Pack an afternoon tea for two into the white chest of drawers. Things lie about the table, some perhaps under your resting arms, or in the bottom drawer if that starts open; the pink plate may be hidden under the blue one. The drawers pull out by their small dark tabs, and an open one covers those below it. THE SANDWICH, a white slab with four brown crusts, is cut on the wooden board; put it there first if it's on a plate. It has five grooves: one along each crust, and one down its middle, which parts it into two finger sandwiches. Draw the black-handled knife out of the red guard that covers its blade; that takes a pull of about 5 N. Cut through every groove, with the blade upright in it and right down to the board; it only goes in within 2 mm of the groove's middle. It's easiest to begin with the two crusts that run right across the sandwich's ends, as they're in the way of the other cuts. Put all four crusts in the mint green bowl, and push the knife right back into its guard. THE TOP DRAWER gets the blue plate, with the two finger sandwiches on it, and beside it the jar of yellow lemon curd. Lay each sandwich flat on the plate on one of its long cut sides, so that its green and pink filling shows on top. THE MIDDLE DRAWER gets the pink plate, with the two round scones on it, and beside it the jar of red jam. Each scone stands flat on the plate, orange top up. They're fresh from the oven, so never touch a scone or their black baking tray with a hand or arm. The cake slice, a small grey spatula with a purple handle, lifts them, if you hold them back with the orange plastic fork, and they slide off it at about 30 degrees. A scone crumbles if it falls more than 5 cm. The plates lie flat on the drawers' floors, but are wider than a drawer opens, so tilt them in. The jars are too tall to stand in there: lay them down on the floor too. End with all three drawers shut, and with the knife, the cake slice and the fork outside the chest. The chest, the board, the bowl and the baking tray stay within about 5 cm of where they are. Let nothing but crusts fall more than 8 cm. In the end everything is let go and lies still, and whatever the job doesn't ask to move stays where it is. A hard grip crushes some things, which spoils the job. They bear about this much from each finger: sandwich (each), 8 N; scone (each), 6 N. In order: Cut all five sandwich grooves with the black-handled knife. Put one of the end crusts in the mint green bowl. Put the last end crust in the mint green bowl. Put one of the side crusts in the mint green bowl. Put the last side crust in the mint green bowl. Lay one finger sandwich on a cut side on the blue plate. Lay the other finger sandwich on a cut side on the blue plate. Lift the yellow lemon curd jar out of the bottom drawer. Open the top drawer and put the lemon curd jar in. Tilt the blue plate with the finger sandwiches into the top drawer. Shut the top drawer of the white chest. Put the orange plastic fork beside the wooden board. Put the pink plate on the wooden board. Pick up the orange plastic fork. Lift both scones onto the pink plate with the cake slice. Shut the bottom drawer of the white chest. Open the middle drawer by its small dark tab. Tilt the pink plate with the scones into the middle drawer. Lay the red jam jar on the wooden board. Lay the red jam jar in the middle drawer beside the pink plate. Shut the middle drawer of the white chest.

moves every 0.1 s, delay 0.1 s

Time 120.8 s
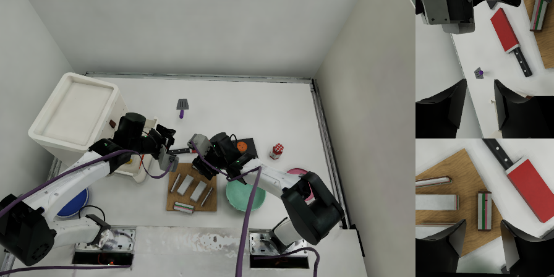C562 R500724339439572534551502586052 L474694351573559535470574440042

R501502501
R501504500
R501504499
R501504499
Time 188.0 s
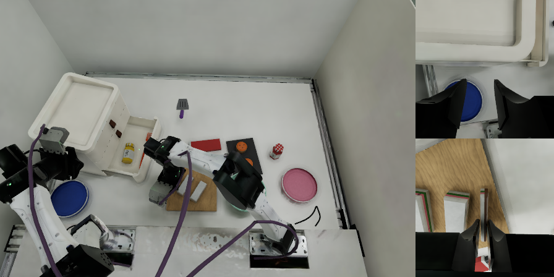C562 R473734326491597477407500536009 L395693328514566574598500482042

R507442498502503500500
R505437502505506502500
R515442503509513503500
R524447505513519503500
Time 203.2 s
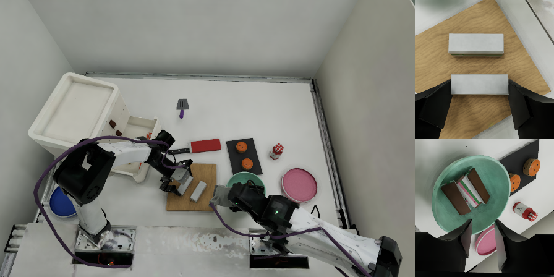C562 R541715311484582554516448584033 L484734320570558460450500413079

L470459496506495509500
L466474493505494510500
L457487489504493513500
L452496485503492516500
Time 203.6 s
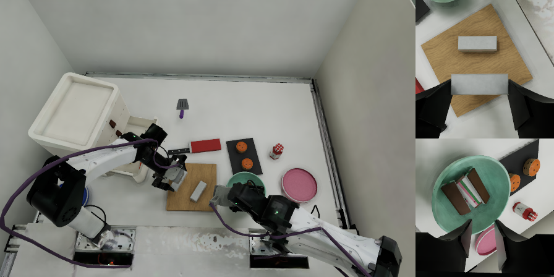C562 R541715311484582554516448584033 L480720321570564468452509413079

L451497483503492516500
L450493484504492516500
L450492485504492516500
L450495484503492517500
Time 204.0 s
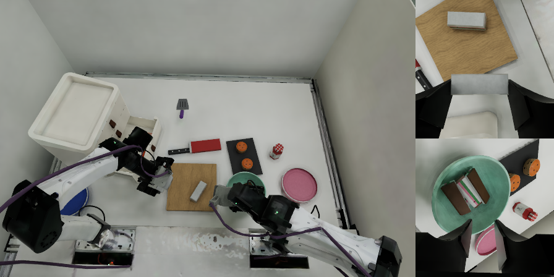C562 R541715311484582554516448584033 L467716318564574479458512410079

L450494483503492518500
L450492483503493518500
L452491485502493517500
L452490486502493518500
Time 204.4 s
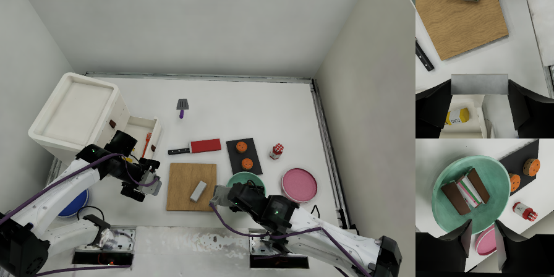C562 R541715311484582554516448584033 L452710315554584494465516408079

L452488487503494519500
L456486490503495518500
L455482493505495518500
L454481495505495518500
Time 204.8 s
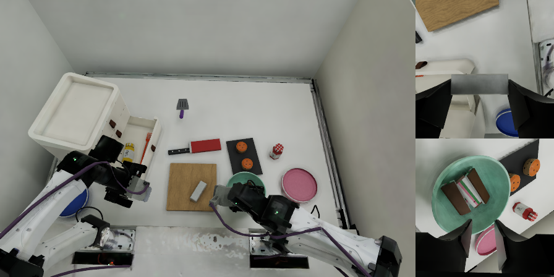C562 R541715311484582554516448584033 L440707311541591502470516406079

L457483495504495517500
L455484496503496518500
L453484498503496519500
L457486500502496518500
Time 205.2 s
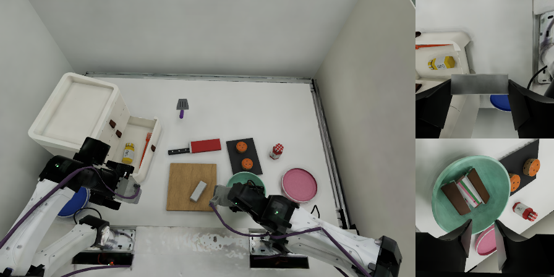C562 R541715311484582554516448584033 L429702310529595510473518405079

L455486502502496519500
L453486504502497519500
L454487506502497518500
L452491507501496519500
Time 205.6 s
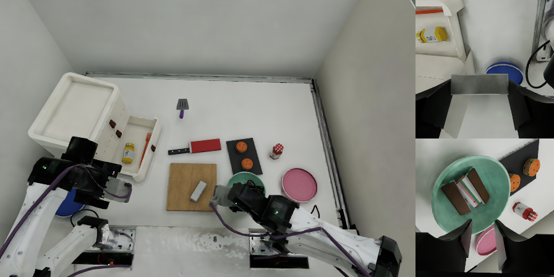C562 R541715311484582554516448584033 L415698311510598516478518404079

L451495507500497520500
L454498507499497519500
L453503508500495520500
L452510509500495521500
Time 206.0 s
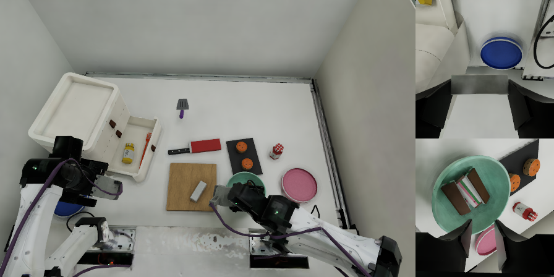C562 R541715311484582554516448584033 L402697311493598518483517403079

L457512508500495519500
L457518508499494519500
L459522509498494519500
L458527507497493519500
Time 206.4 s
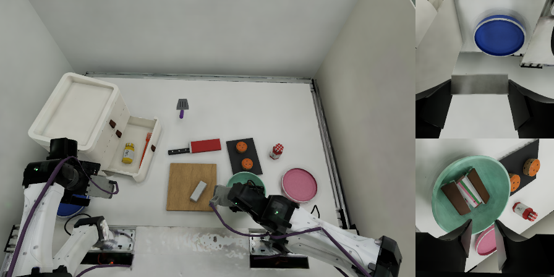C562 R541715311484582554516448584033 L391701312477596517487514402079

L459530506497493519500
L459531507498493519500
L461532507498494519500
L468521507499495515500
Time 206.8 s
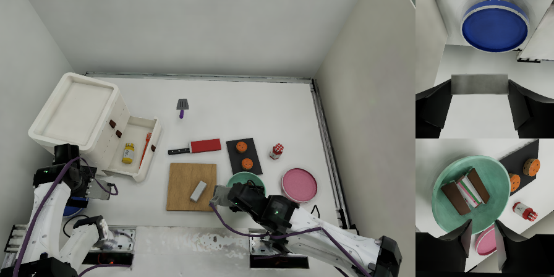C562 R541715311484582554516448584033 L381712311462592511493509401079

L475517505498497512500
L481515502497497509500
L485518497495498507500
L487519493494498506500
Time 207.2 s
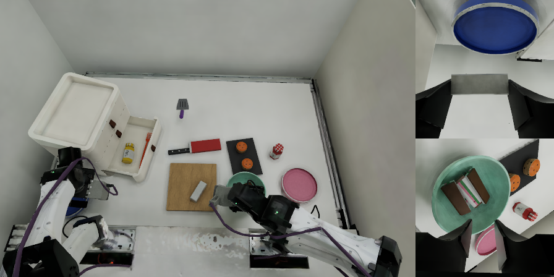C562 R541715311484582554516448584033 L376719312455589508496507400079

L489516494494498505500
L489512496495499505500
L490510496495499505500
L491510494495499504500
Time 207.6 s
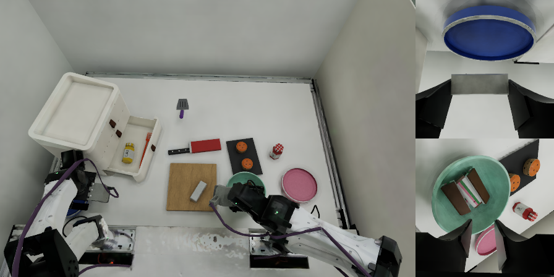C562 R541715311484582554516448584033 L375723310453588505498504400079

L491510493495499504500
L492511493494498504500
L492509494494499504500
L493506495495499504500
